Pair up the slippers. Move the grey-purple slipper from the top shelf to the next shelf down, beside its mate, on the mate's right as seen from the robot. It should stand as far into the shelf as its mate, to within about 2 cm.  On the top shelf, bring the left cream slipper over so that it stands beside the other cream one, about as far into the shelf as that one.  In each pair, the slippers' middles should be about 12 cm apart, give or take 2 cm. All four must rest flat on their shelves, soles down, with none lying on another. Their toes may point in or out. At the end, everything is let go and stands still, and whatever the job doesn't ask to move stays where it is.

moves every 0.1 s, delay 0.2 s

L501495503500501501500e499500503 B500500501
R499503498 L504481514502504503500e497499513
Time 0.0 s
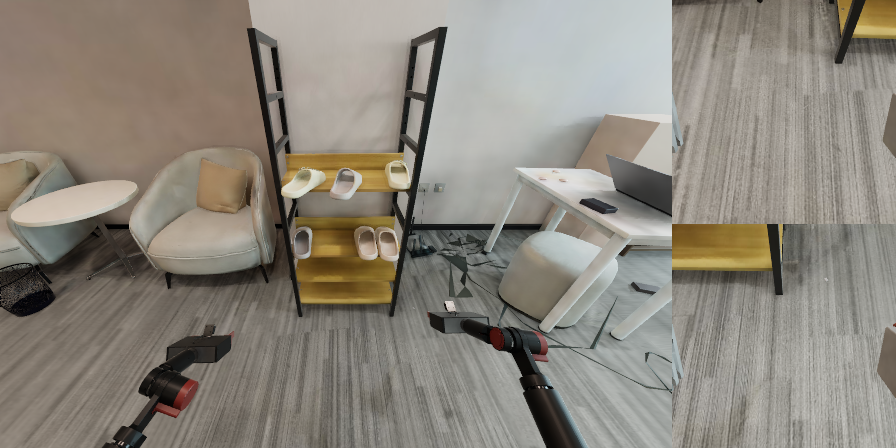C534 R596684378498570571600502502070e603640255 L403691365500566575600499501070e398642238 E500532

R499503498 L507462527504507507500e492497525
R499502498 L509444536505510511500e487495537
R499502498 L510428540505513515500e484490546
R499503498 L510416539506515519500e481485553
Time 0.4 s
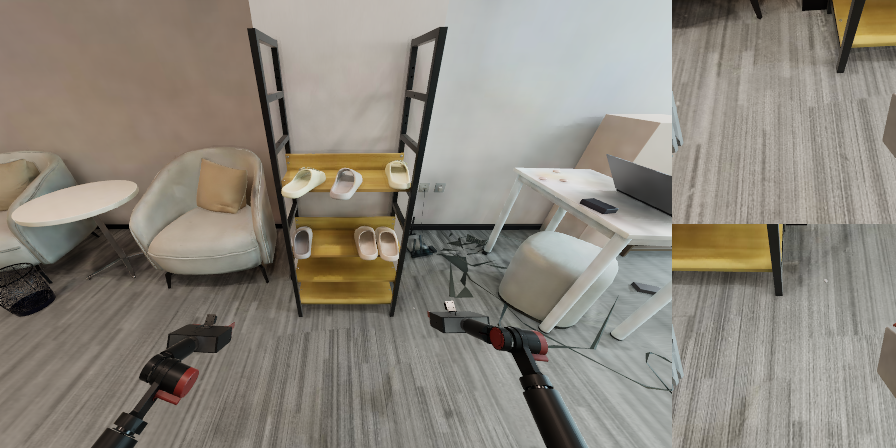C534 R596684378498570571600502502070e603640255 L403680372500564576600508493070e395641245 E500532

L509407534507516522500e479478556
L507402527507516525500e478471558
L504400518506516527500e477464558
L500401507505515529500e477458555
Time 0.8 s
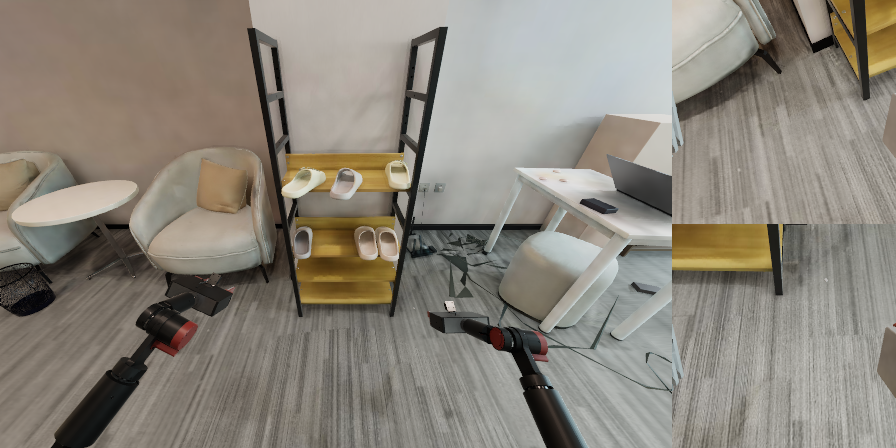C534 R596684378498570571600502502070e603640255 L406646386499559581588538474070e386633266 E500532

L495406498505512530500e477454549
L490414490504510530500e478451542
L486422484503508529500e480451535
L484431481503506527500e482453528
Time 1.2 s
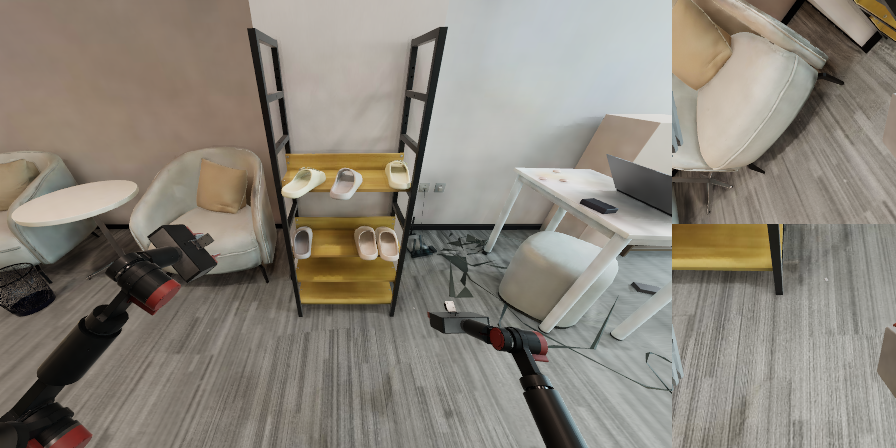C534 R596684378498570571600502502070e603640255 L405606388491552585556573461070e376616287 E500532

L484442480502504524500e485457521
L485454481501502520500e488464516
L488467485501501514500e492473510
L494480491500501508500e495484505
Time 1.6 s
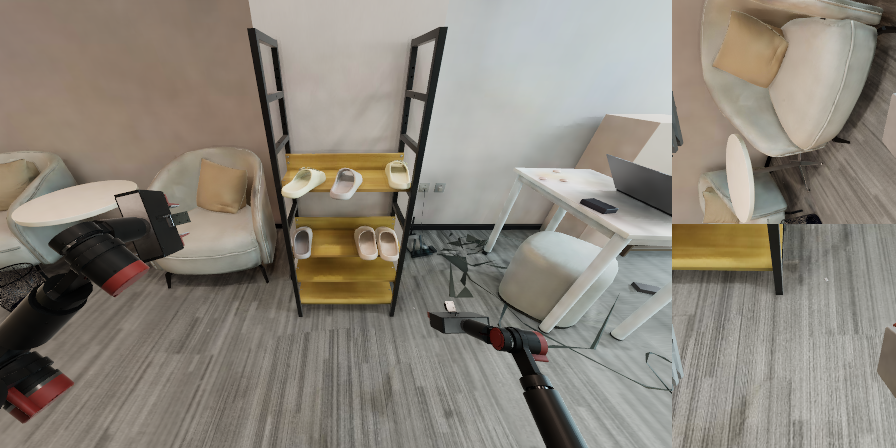C534 R596684378498571571600502502070e603640255 L398580380479545587521589459070e369599297 E500532

L499491496e499493503
L501497499
L502499500
L502499500
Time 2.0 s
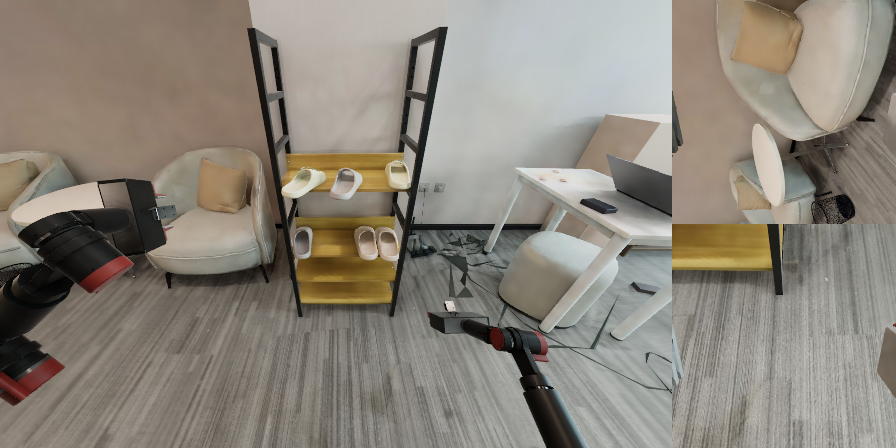C534 R596684378498571571600502502070e603640255 L395573376475543587512590459070e367592300 E500532

L502499500
L502499500
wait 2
B505499495
B510497489
B514496484
B517495482
B518494481
B518494481
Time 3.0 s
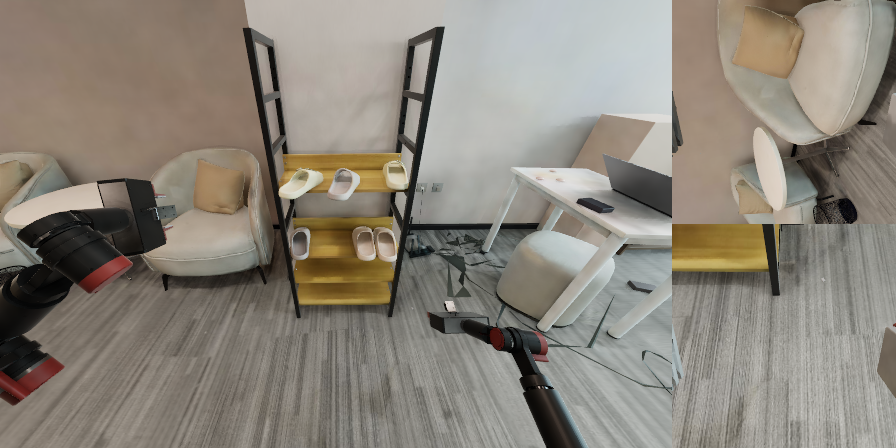C533 R593682376497571571600502502070e601638253 L393572374475543587512591459070e365590298 E500532

B518494481
B518494481
B518494481
B518494480
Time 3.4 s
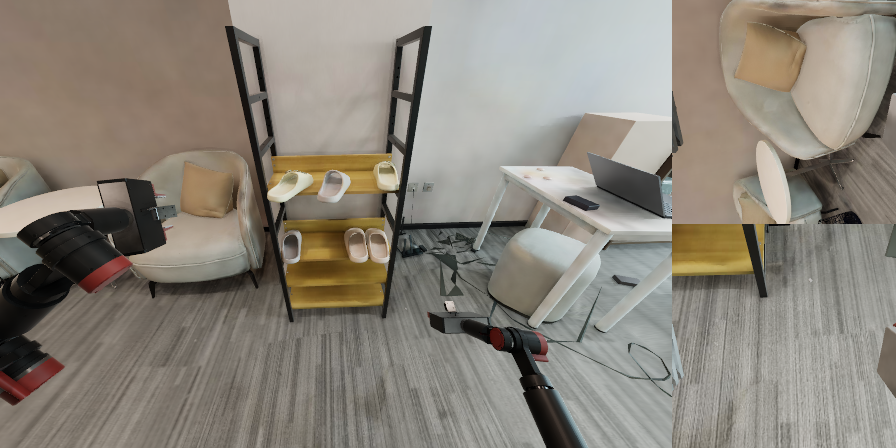C534 R595682377498571571600502502070e603638254 L395572375475543587512591459070e366590299 E500532

B518494480
B518494480
B518494480
B518494480
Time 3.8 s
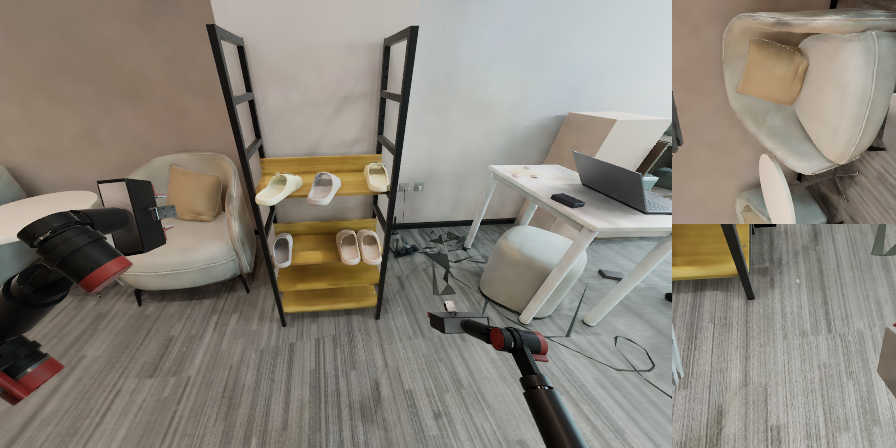C533 R594680376498571571600502502070e602636253 L394570374475543587512590459070e365588298 E500532

B518494481
B518495481
B518495481
B518495481
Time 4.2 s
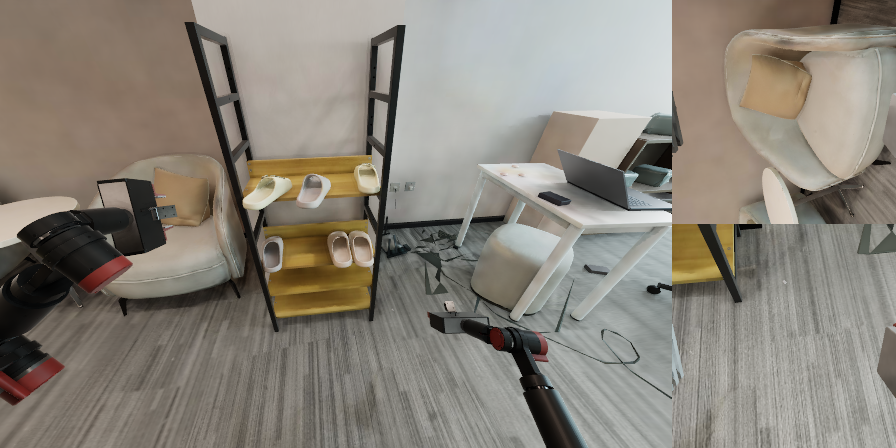C534 R594685375498571571600502501070e602641251 L394574373475543587511590459070e365593297 E500532

B518494480
B518494480
B518494480
B518494480
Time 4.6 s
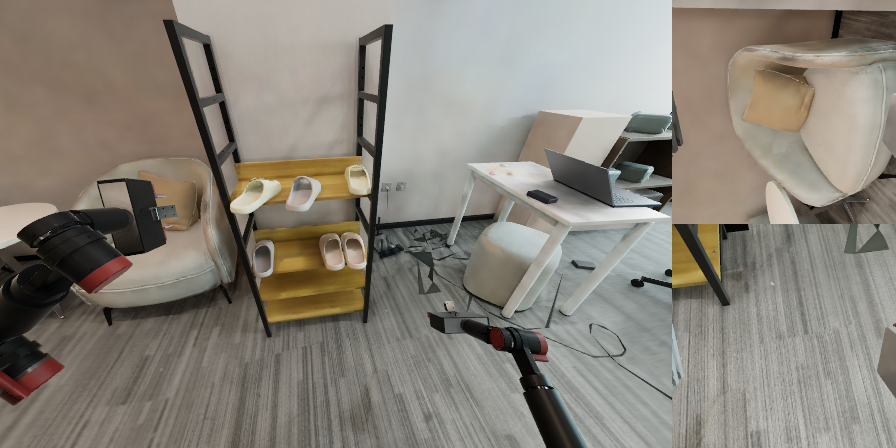C533 R596681378497571571600502502070e604637255 L395570375475543587512590459070e367589299 E500532

B518494481
B518494481
B518494481
B518494481
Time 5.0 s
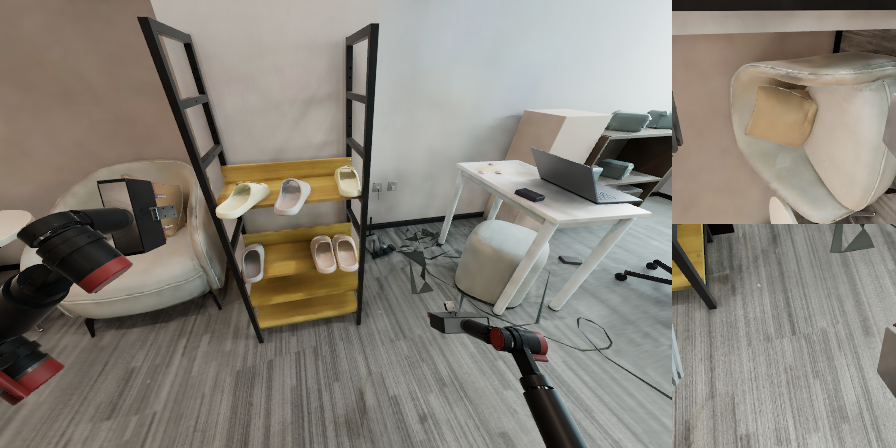C534 R594683376498571571600502501070e601639252 L394572375475543587511590459070e365591299 E500532

B518494480
B518494480
B518494480
B518494480
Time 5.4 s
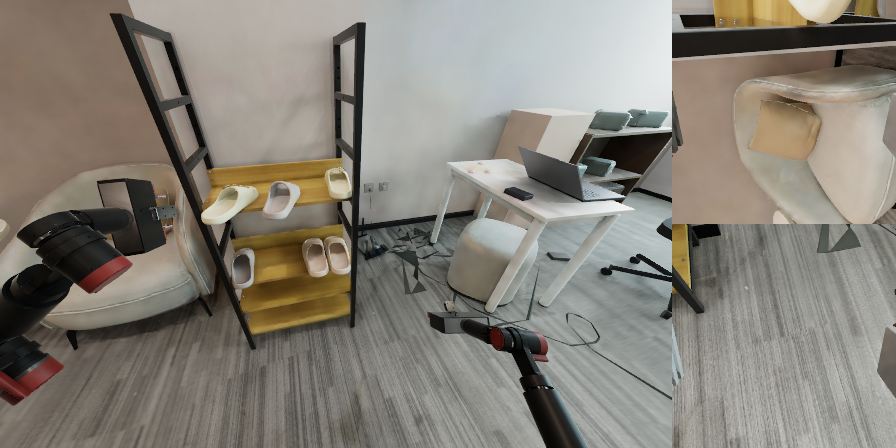C534 R595683378498571571600502501070e603639255 L395573378475543587511591459070e366591301 E500532

B519495480
B519495481
B519495481
B518494481
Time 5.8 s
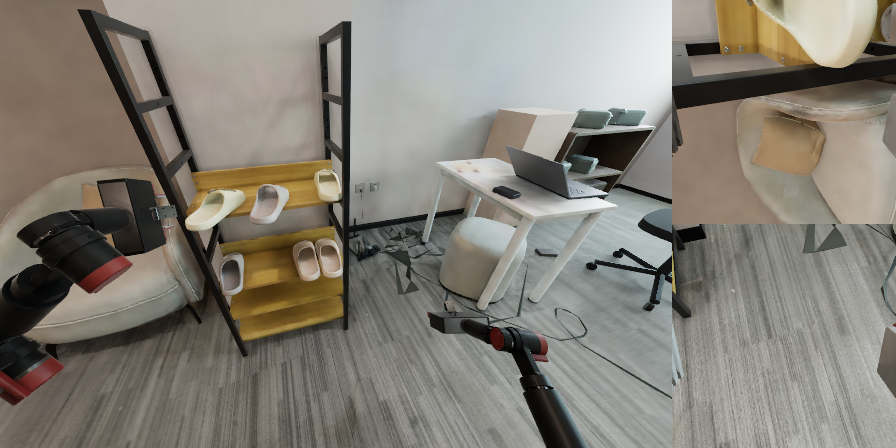C533 R592682379498571571600502501070e599638255 L392571378476543587511591459070e363590302 E500532

B518494480
B518494480
B518494480
B518494480
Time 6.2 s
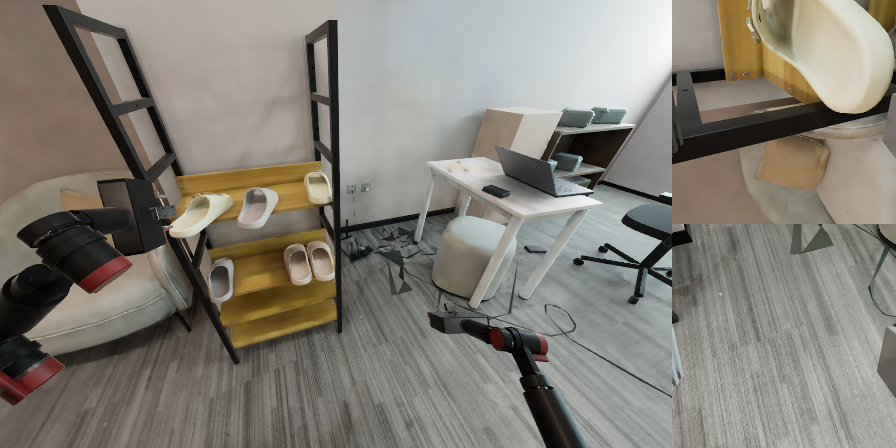C533 R595682378498571571600502502070e603638255 L394571376475543587512591459070e366590299 E500532

B518494481
B518494481
B518495481
B518495481
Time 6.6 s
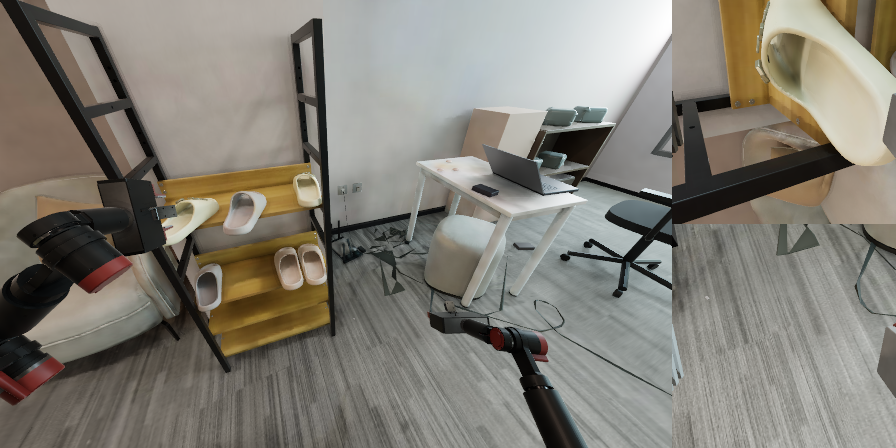C533 R596682378497571571600502502070e605638254 L396571374474543587512591459070e368590298 E500532

B519495480
B519494480
B519494480
B519494480
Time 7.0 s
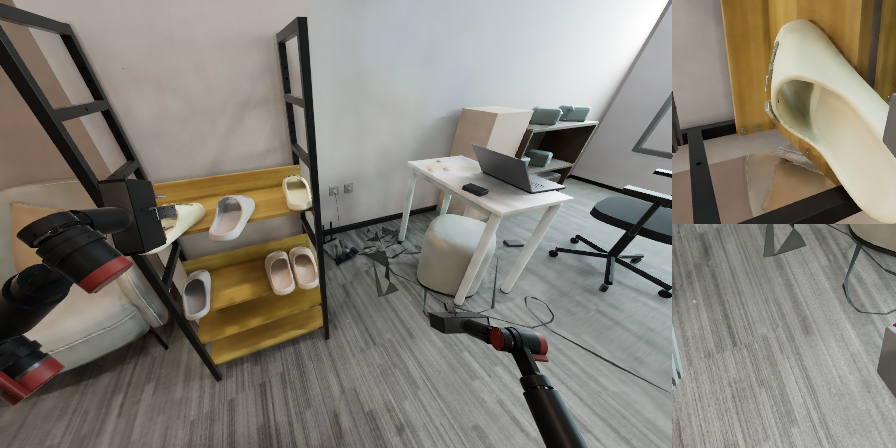C534 R591680375498571571600502502070e599636252 L391570373475543587512591459070e362588297 E500532

B518494480
B518495480
B518495481
B518495481
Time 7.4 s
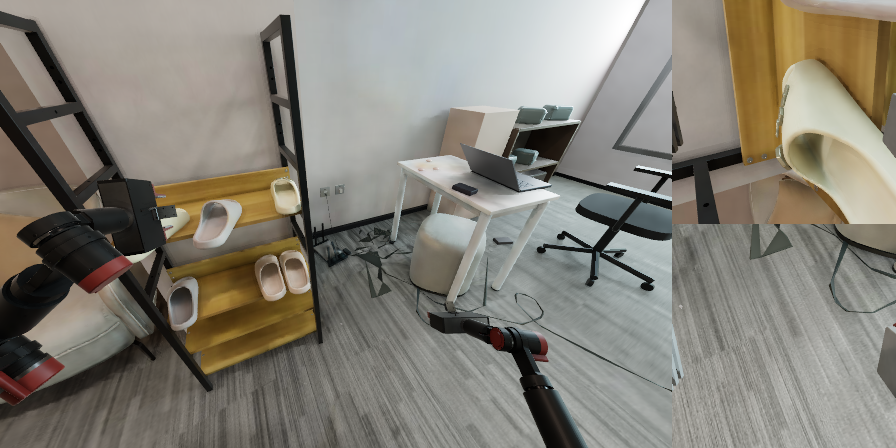C533 R594681377497571571600502502070e603637254 L394571374474543587512591459070e366589298 E500532

B518494481
B518494480
B514496486
B509497491
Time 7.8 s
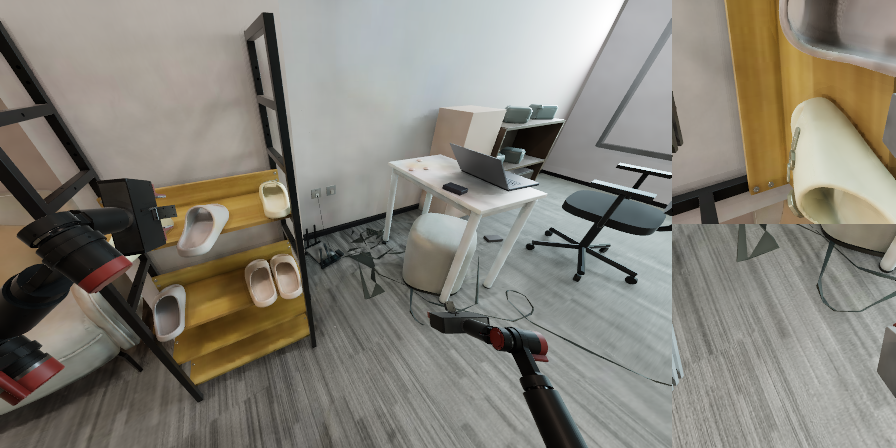C534 R593684382497571571600502503070e602640258 L393574377474543587512591459070e365592300 E500532

hold
hold
hold
hold
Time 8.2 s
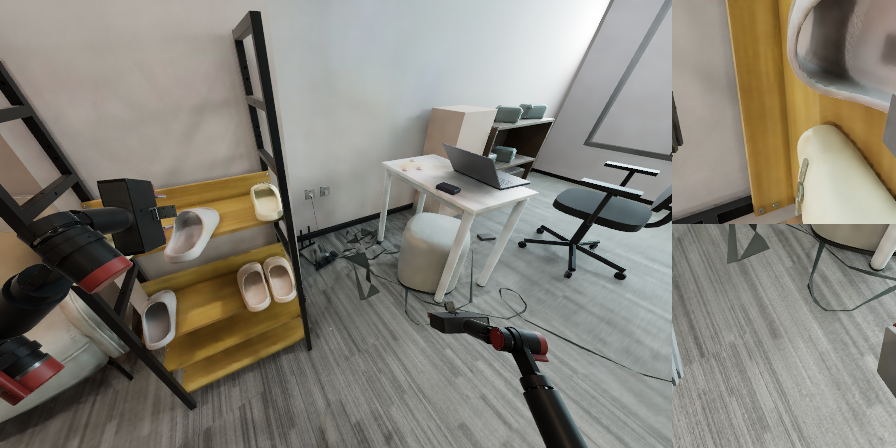C533 R593684379497571571600502503070e603640255 L393574374474543587512591459070e366592297 E500532

hold
L501501507e503504500
L501506525501501499500e508511499
L498512543e513519498
L493520553500501499500e518523497
L490527553e519524496
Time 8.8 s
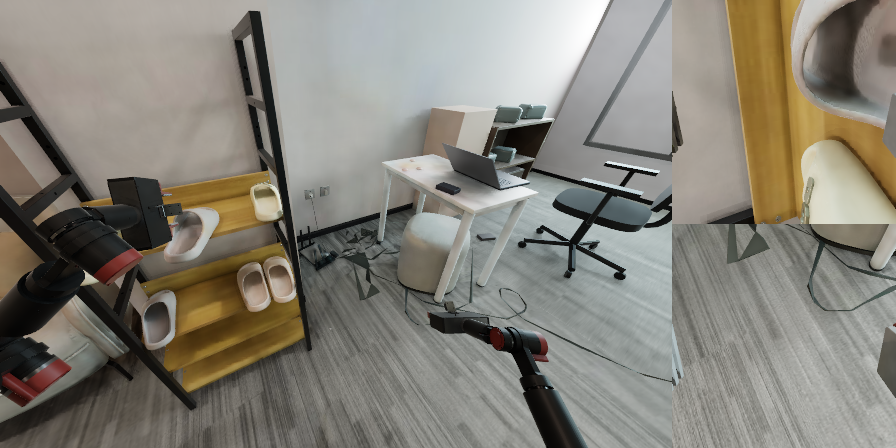C533 R593684379497571571600502503070e603640255 L393575381475542587512591459070e368595297 E500532

L488530543500501500500e517521495
L491522526e511515496
L496510510e505506498
L500502502
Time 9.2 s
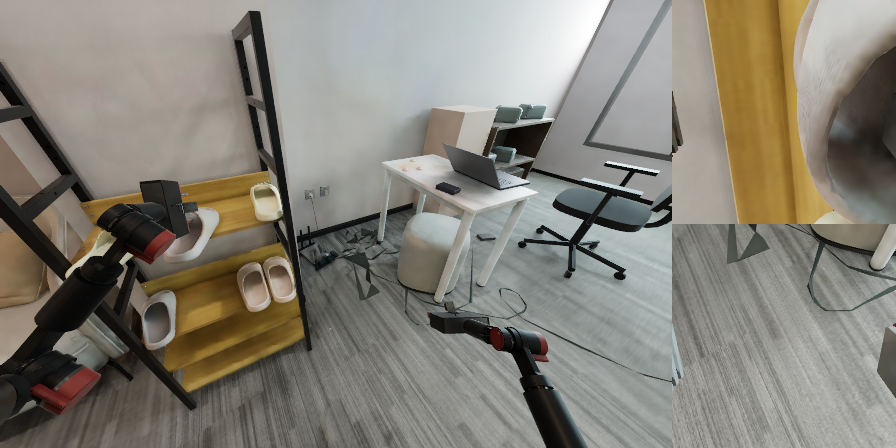C533 R593684379497571571600502503070e603640255 L388586400476542587511591459070e375603296 E500532

hold
hold
hold
L500503499499500501460
L500505499499501501460
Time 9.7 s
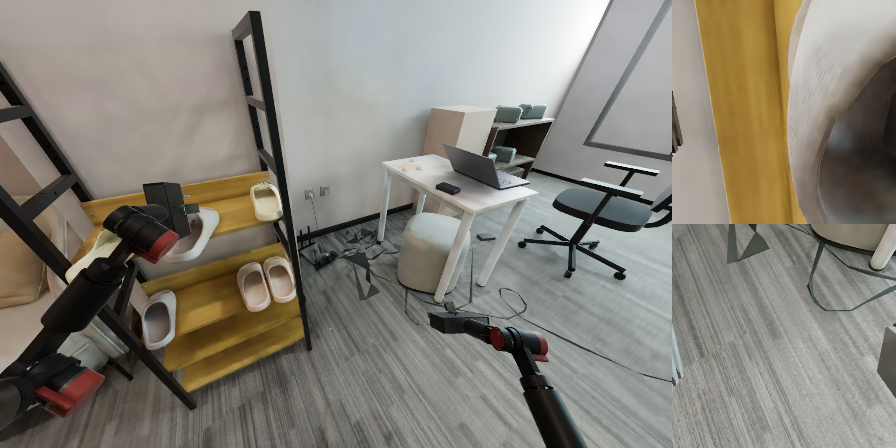C533 R593684379497571571600502503070e603640255 L388587402476542587511591459070e376605295 E500532

L500505499499501500460
L500503499500500500460
L500500500500500500464
L500494500500500500476
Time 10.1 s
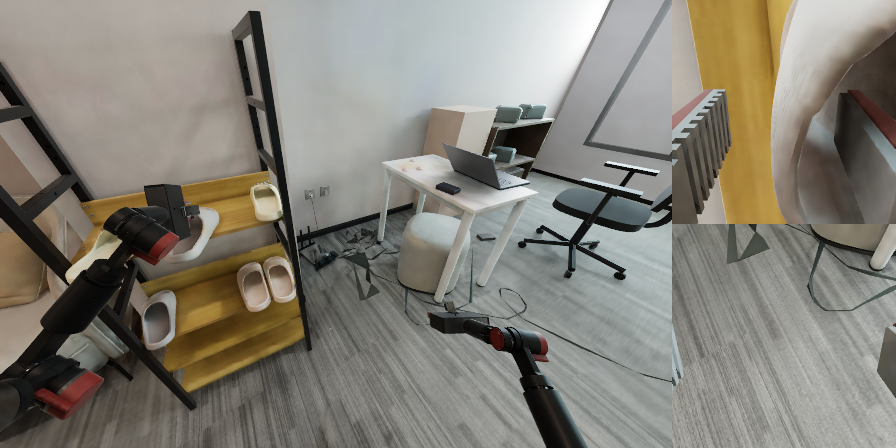C533 R593684379497571571600502503070e603640255 L388589401477543587511590458030e375605295 E500532

L500488500500500500488
L500486500500500500490
L500490500500500500490
L500495500500500500490
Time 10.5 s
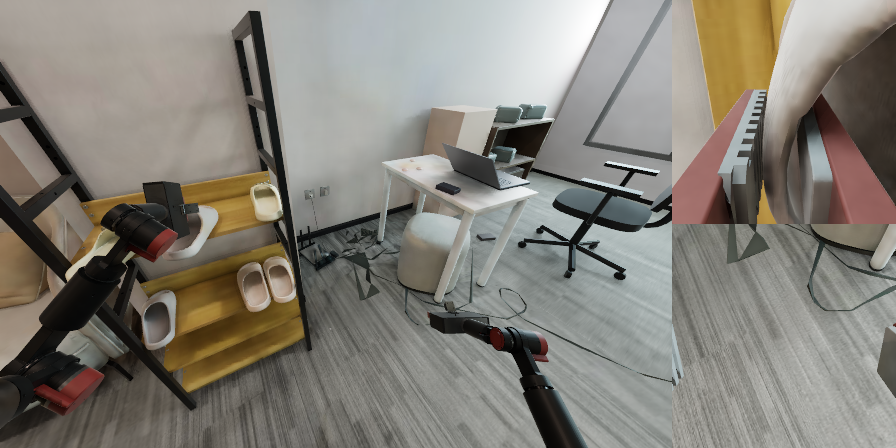C533 R593684379497571571600502503070e603640255 L388586401477544587510590458010e375604296 E500532

hold
hold
hold
hold
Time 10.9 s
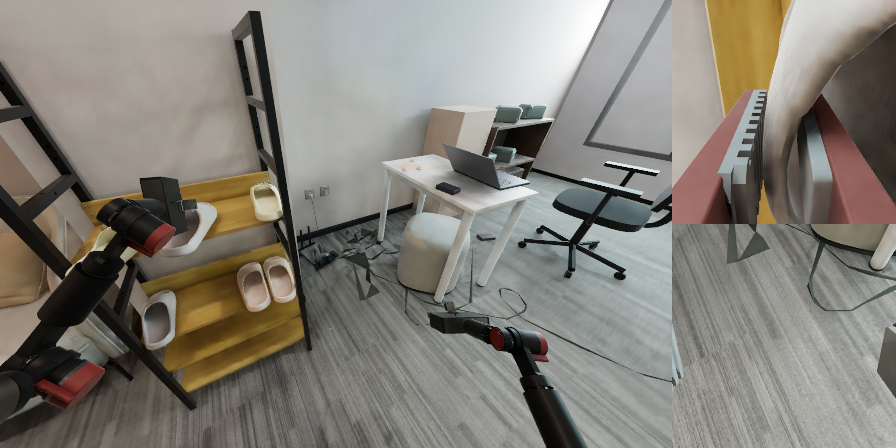C533 R593684379497571571600502503070e603640255 L388584401476543587510590458010e376602297 E500532

hold
hold
L511498494500501498490e508504501
L535493478501504494490e529513503
L555487458501506488490e553522503
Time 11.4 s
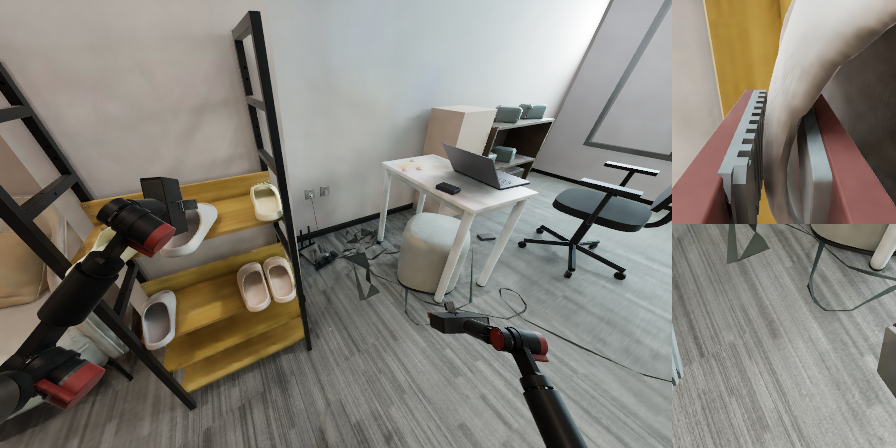C533 R593684379497571571600502503070e603640255 L388584401477544587511590458010e378603297 E500532

L559488442499506482490e570523501
L549494436498506479490e574518496
L535501442497505481490e564513492
L520504462497503487490e542506494
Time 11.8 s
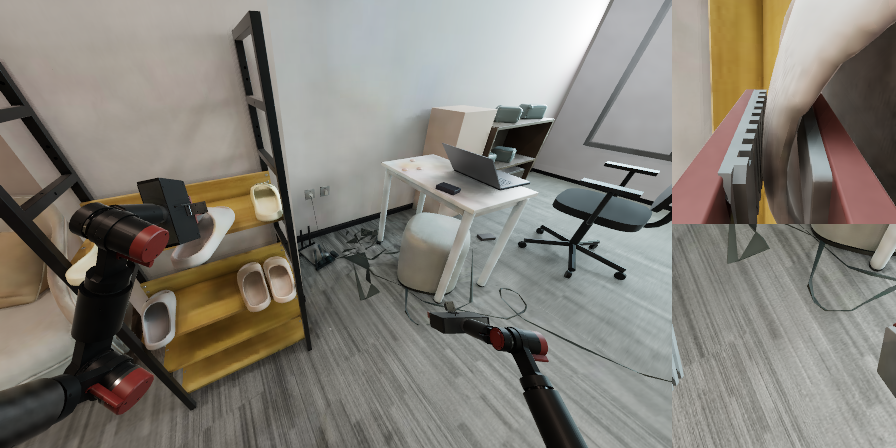C533 R593684379497571571600502503070e603640255 L410579382493546589525587457010e397610298 E500532

L508503485498501494490e517501497
L502501497
hold
hold
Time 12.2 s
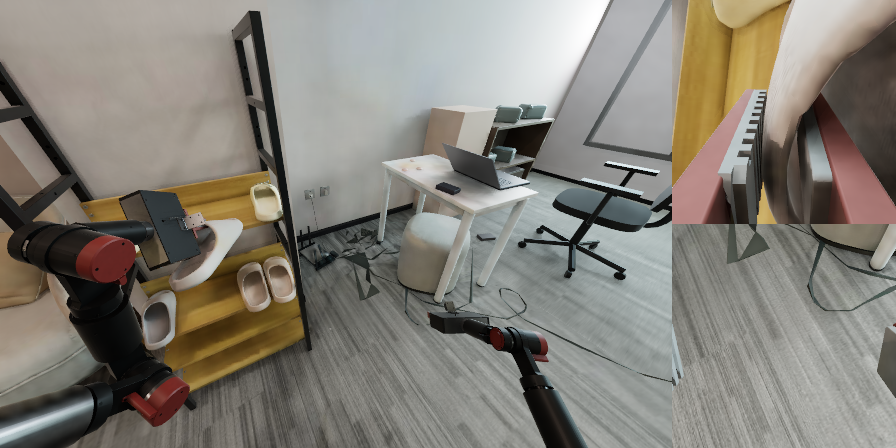C533 R593684379497571571600502503070e603640255 L417580369503549587536581453010e413614296 E500532

hold
L496535504491499501490e490512491
L485616503471497504490e468534470
L471678484456494504490e453547451
L478614481472496502490e471528467
L484567480483497502490e482515479
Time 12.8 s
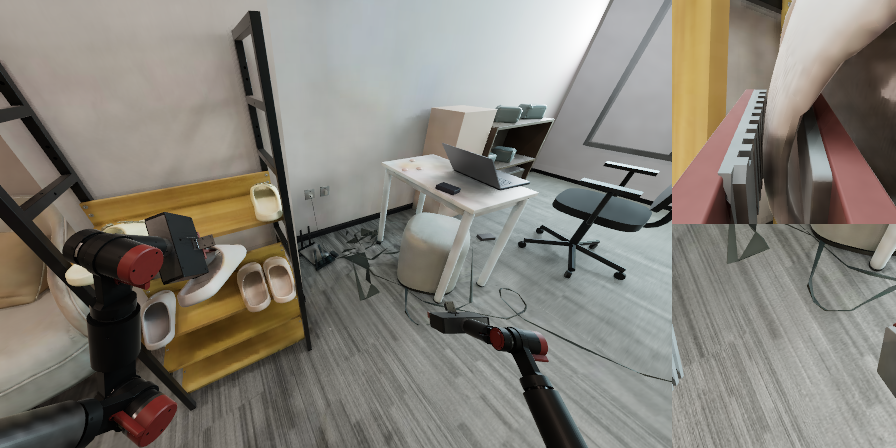C533 R593684379497571571600502503070e603640255 L413611369499571571536566434010e407620290 E500532

L491537489491498501490e490507489
L496515495496500500490
hold
hold
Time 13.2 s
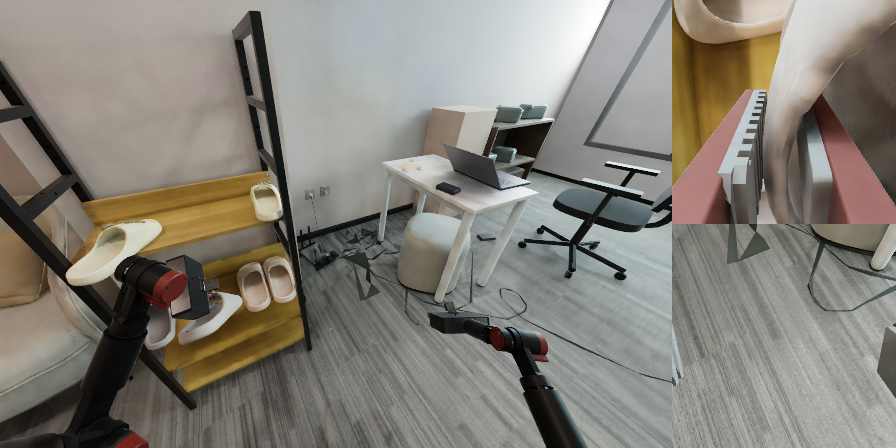C533 R593684379497571571600502503070e603640255 L407639363496586551539549422010e398628280 E500532

hold
hold
L498501502501499501490e499500499
L492505510502495502490e496500500
L484511519503490503490e492499500
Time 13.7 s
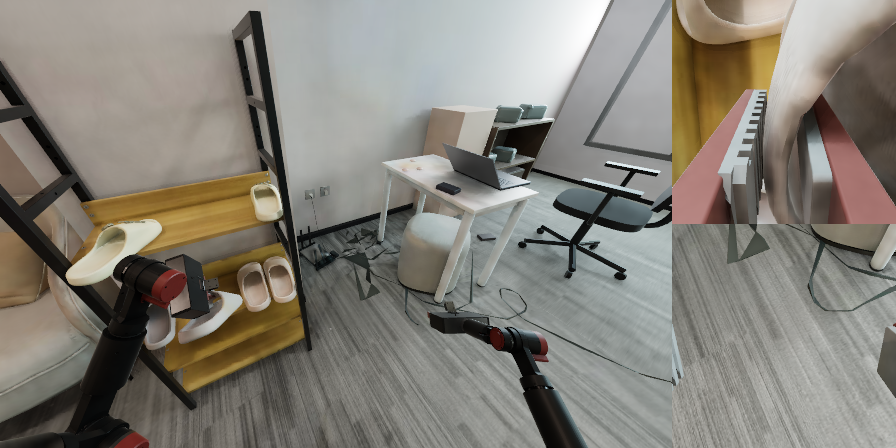C533 R593684379497571571600502503070e603640255 L407639363496585552539549422010e398628280 E500532

L476515528505486505490e489498501
L468518534507485508490e486497501
L461519537509485510490e483496501
L456520539512485511490e481496500
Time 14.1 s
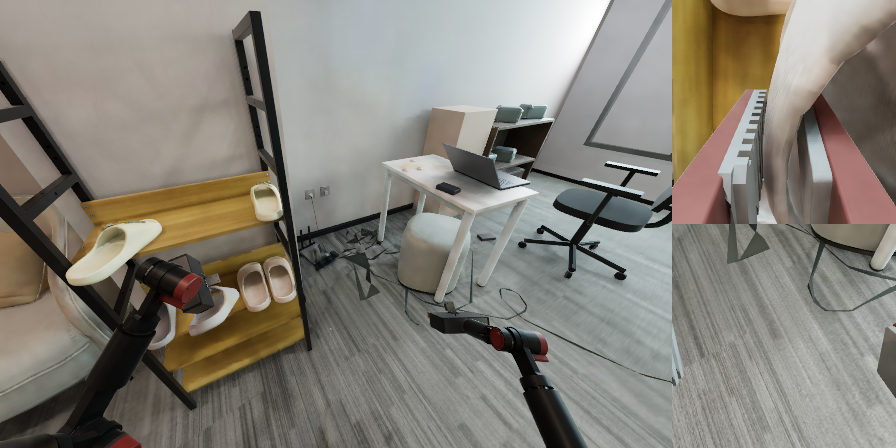C533 R593684379497571571600502503070e603640255 L399644372483582555548556432010e394628280 E500532

L454521540514488512490e479495500
L454522537514492513490e479494500
L456522533513496514490e479494500
L460524529512500513490e480493500
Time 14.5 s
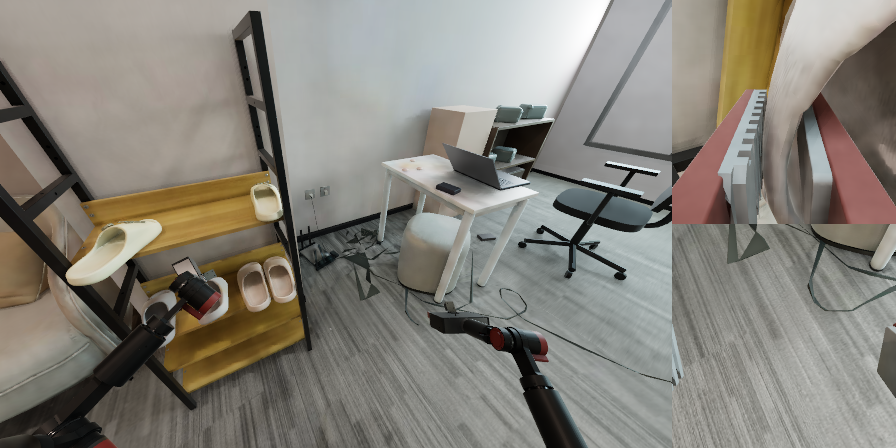C533 R593684379497571571600502503070e603640255 L381653388458566563549574454010e386626279 E500532

L463527524509504512490e480493499
L467530517506506511490e481493499
L471532511503507508490e483493499
L475531505501508506490e485494498
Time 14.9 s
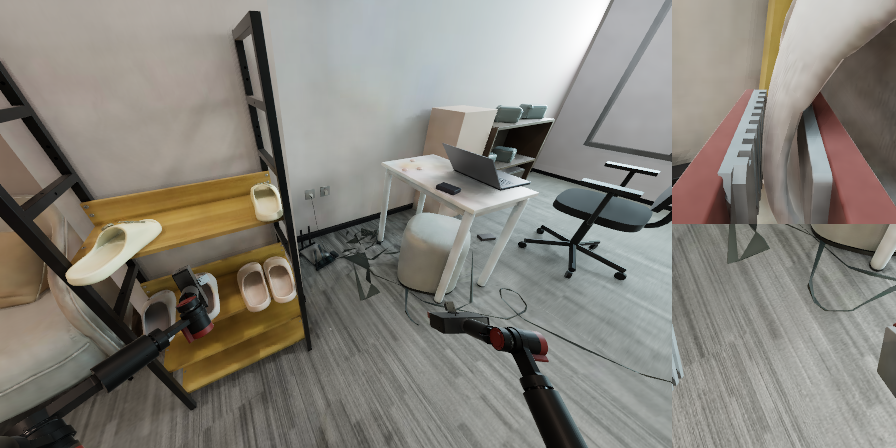C533 R593684379497571571600502503070e603640255 L364664399449547572534588467010e378623279 E500532

L478528501499507505490e488495498
L483523498498505504490e492496499
L490513498499503502490e495498499
L496504499e498499500
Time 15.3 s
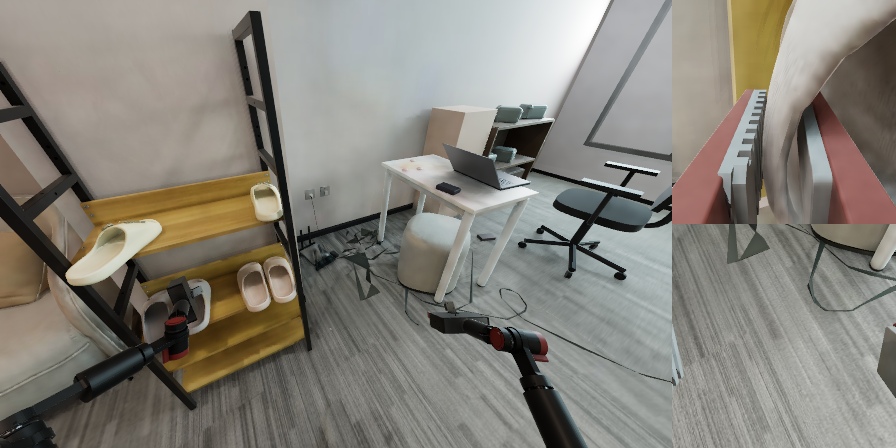C533 R593684379497571571600502503070e603640255 L354677401453543577523590464010e373621278 E500532

hold
hold
hold
hold
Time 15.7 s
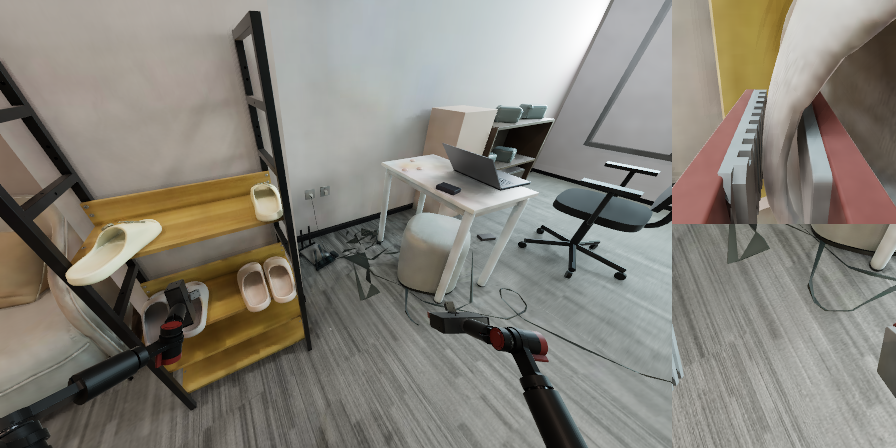C533 R593684379497571571600502503070e603640255 L352679400454542578521591463010e372620278 E500532

L500501501
L499503501
L499503501
L499503502
L500503502
L500502501
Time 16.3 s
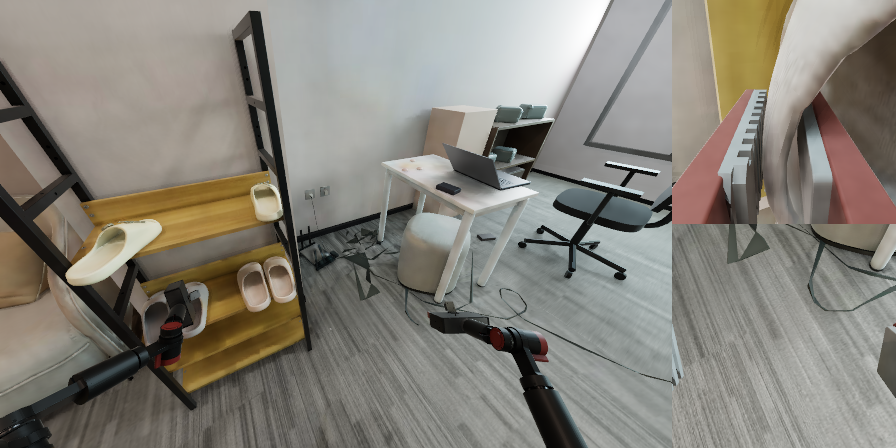C533 R593684379497571571600502503070e603640255 L352680401454542578521591463010e372620278 E500532

L500503501500500500538
L500504501500500500538
L500502500500500500530
L500501500500500500518
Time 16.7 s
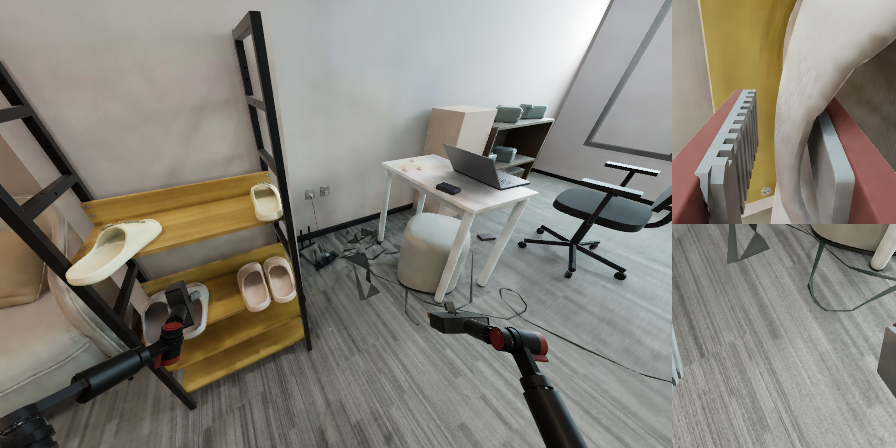C533 R593684379497571571600502503070e603640255 L351681401454542578521591463023e373620279 E500532

L500500500500500500506
hold
hold
hold
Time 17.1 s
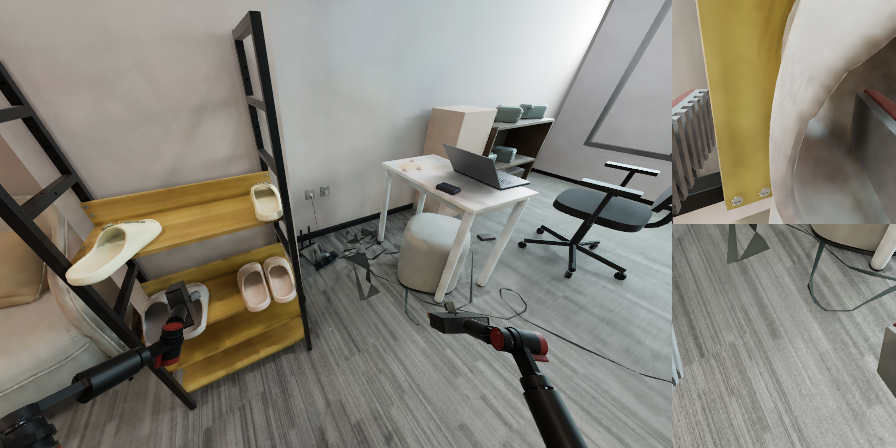C533 R593684379497571571600502503070e603640255 L351682401454542578521591464047e373620279 E500532

hold
L501499499e499501499
L504496494e496503494
L508492487e492505487
L510490481501499501500e489507482
L511489476e488507479
L512489474e486506478
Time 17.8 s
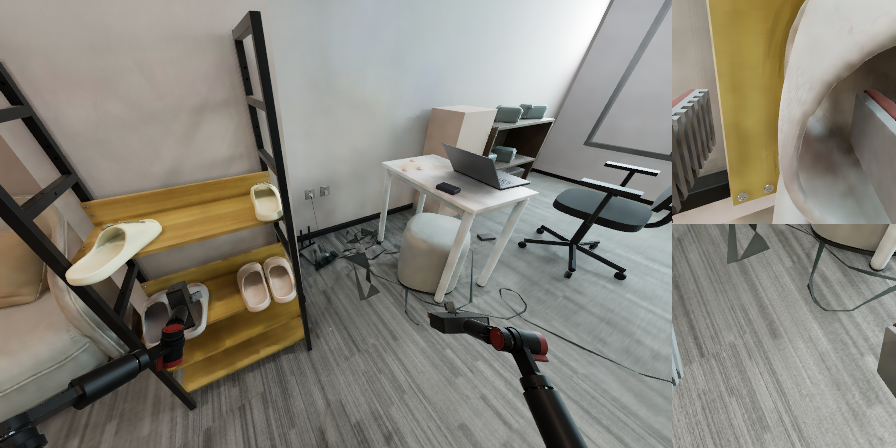C533 R593684379497571571600502503070e603640255 L355679398454542578521591464047e371622275 E500532

L511491474499500499500e487504479
L509493478e489503483
L505496485e493502489
L501499493e497501495
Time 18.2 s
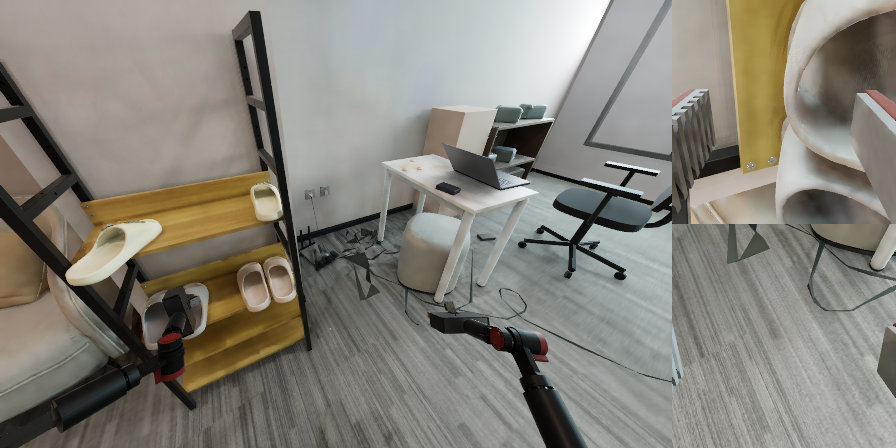C533 R593684379497571571600502503070e603640255 L360674388454541578521591464047e367624268 E500532

hold
hold
hold
hold
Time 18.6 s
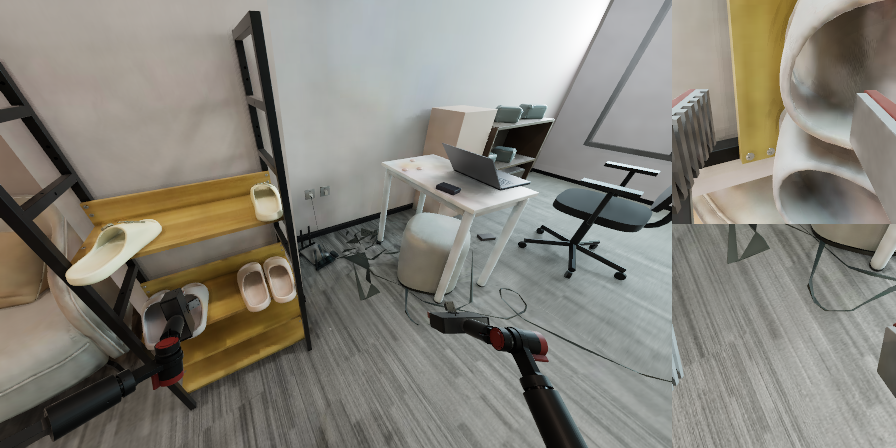C533 R593684379497571571600502503070e603640255 L361673385454542578521591464047e365624265 E500532

L500499500499500499500e499499500
L502495500499499496500e501501500
L504488500499497493500e503503498
L506483499498496490500e506504498
L510479498497497486500e507506497
L514474496497498484500e508507495
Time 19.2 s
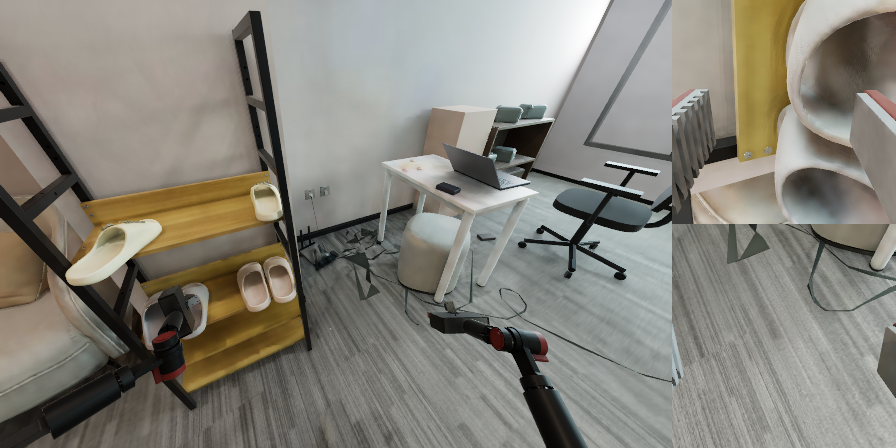C533 R593684379497571571600502503070e603640255 L362670385455546576528589463047e366625265 E500532

L519470494497501482500e510508495
L523464492498505481500e511508494
L527458490500508482500e511508493
L531451487502511483500e512508493
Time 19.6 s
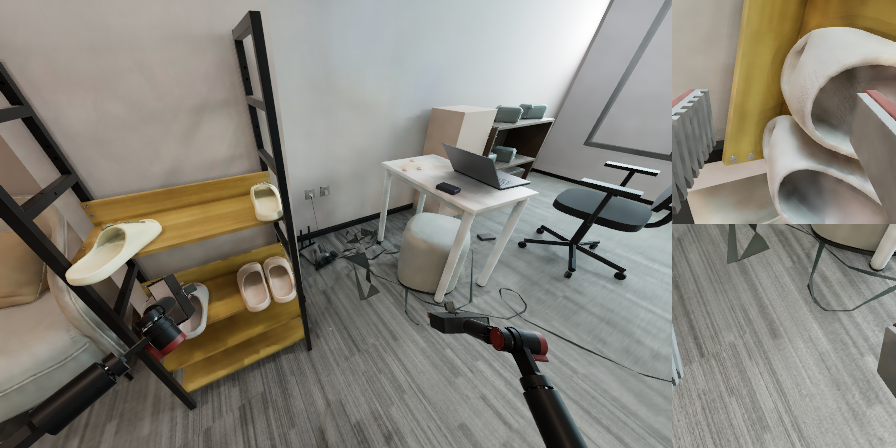C533 R593684379497571571600502503070e603640255 L367659384464557574545580461047e369627263 E500532

L532444484505515485500e513508493
L532440480508517488500e514508492
L531438476510518492500e513508492
L529439473512518495500e513507493
